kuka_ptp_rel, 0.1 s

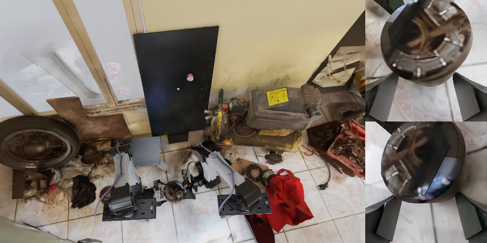R joints 29 205 80 67 -60 -28, 135 4 64, -19 88 -43, 92 0 -40, 87. L joints 12 209 77 25 68 118, 129 111 61, 9 -93 -36, -99 -4 -16, 87. Camera -112 34 1413, 46 -3 -89, -4 -100 1

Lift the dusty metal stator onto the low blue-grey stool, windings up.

R: PTP_REL {A1 0.59, A2 0.09, A3 0.24, A4 0.40, A5 0.13, A6 0.99}
R: GRIP(87.0)
L: PTP_REL {A1 -0.59, A2 -0.01, A3 -0.15, A4 0.76, A5 0.28, A6 0.07}
